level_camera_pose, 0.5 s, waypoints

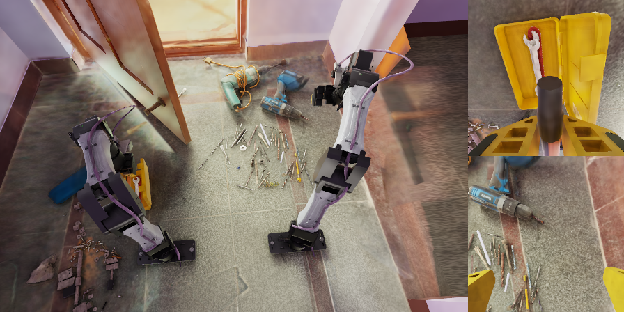R 334 702 589, 2 87 49, 100 1 -7, 94. L -378 808 360, 5 100 -8, 99 -4 15, 16. Camera 964, -1 88 47, 100 1 0
R584675397502587549600501493094 L406702340505600492599496515016

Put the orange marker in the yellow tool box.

L399711341514599490597489522000
